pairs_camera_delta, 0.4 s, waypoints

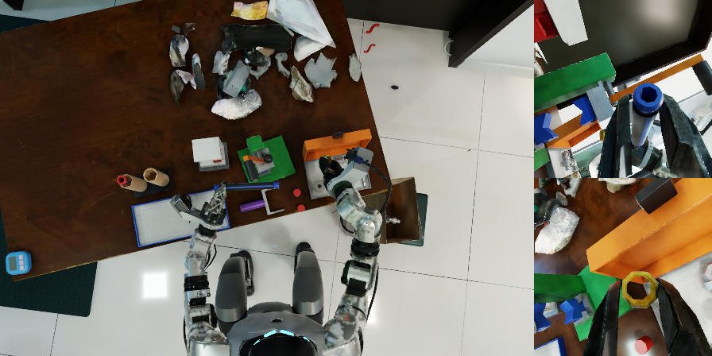R 155 -44 1071, -23 -66 71, 82 25 51, 25. L -108 21 1030, 36 -88 -32, -2 33 -94, 18. Camera 1189, 0 -10 -99

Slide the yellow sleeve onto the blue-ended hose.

R: position x=-34 y=-2 z=+2 rotation rx=+5.7 ry=-11.5 rz=-6.6 grip=-25 | L: position x=+9 y=+1 z=-3 rotation rx=+0.5 ry=+0.7 rz=+1.4 grip=-18
